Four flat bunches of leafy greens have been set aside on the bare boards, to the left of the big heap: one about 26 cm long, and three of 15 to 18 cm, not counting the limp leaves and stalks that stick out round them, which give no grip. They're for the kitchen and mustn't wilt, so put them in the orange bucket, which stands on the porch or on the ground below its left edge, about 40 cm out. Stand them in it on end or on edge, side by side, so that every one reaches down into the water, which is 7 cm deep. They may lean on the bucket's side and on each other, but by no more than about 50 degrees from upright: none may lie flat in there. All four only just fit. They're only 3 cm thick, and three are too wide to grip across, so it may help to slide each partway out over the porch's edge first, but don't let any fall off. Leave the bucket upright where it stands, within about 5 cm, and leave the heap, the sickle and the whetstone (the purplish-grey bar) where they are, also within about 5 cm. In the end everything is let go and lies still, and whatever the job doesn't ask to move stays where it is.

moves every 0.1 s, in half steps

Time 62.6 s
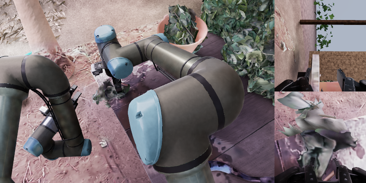C555 R462705400500600500478500598037 L414704401542500591500400500054

R511484504
R522466505 L500498500
R529434508 L520500495
R529412508 L539500488500502500500
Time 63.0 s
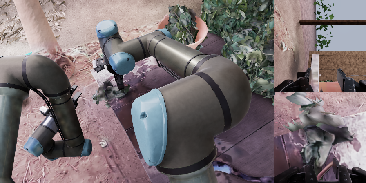C555 R466698401500600499478501597037 L415703401542500591500400500054

R549418518 L567504478500506500500
R573432526 L576504473500506500500
R607458541 L580504472500506500500
R624470543 L572504473498506501500
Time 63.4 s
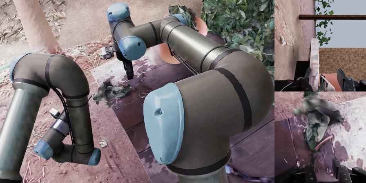C555 R480687406500600499478501597037 L428703396545499589500400500054

R625480545 L566504476498508501500
R613482540 L566504476498506501500
R584486530 L556502479500506500500
R563490520 L548504481
